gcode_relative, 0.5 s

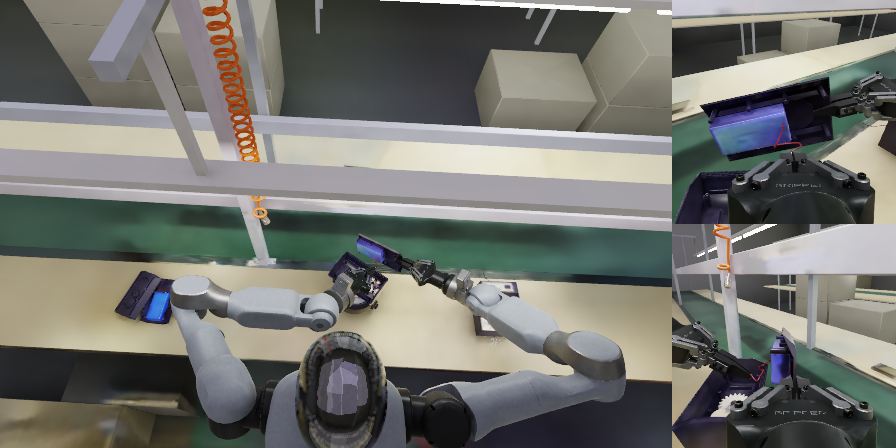R 494 -185 248, 53 81 -24, 83 -55 -2, 5. L 464 -108 229, 69 -54 -48, -60 -80 3, 3. Camera -87 14 1412, 52 1 -86, 5 -100 2

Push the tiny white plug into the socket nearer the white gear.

T1 G91 G1 X-2.3 Y3.2 Z-36.3 A-5.3 B3.1 C-0.2 S0.0
T2 G91 G1 X-6.1 Y2.6 Z-35.7 A0.0 B-0.2 C-0.4 S0.0
